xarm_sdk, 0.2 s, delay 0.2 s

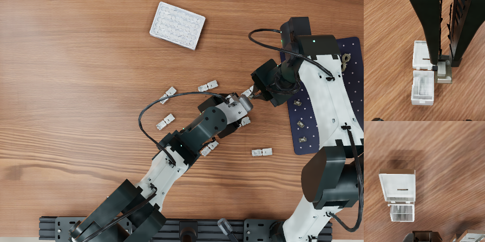R 370 -169 45, -28 34 -90, -79 -61 1, 10. L 345 -116 40, 50 -65 -57, -79 -61 0, 34. Camera 294 17 894, 0 1 -100, 2 -100 -1
right.set_servo_cartesian([369.7, -168.6, 44.7, 179.1, 26.1, -52.7])
right.set_gripper_position(87)
left.set_servo_cartesian([344.9, -115.7, 40.0, -179.9, -54.9, -52.5])
left.set_gripper_position(301)

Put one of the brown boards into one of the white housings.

right.set_servo_cartesian([371.5, -168.9, 47.6, 179.8, 25.4, -52.0])
right.set_gripper_position(46)
left.set_servo_cartesian([354.0, -126.5, 24.5, -179.9, -54.9, -52.3])
left.set_gripper_position(299)
